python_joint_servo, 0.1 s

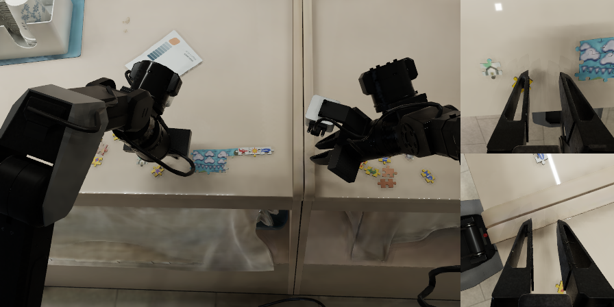R joints 23 141 -82 7 29 -43, 420 -59 55, 20 61 -77, 95 -31 0, 19. L joints -18 141 -87 26 0 -14, 419 199 35, 19 -2 -98, -7 -100 0, 24. Camera 18 -7 862, 44 11 -89, 7 -99 -8
right.servo_j([0.401, 2.455, -1.434, 0.120, 0.509, -0.745])
right.gripper.move(0.019)
left.servo_j([-0.312, 2.462, -1.517, 0.459, 0.004, -0.246])
left.gripper.move(0.024)

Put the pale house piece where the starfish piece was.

right.gripper.move(0.020)
left.servo_j([-0.232, 2.442, -1.470, 0.436, 0.003, -0.233])
left.gripper.move(0.023)
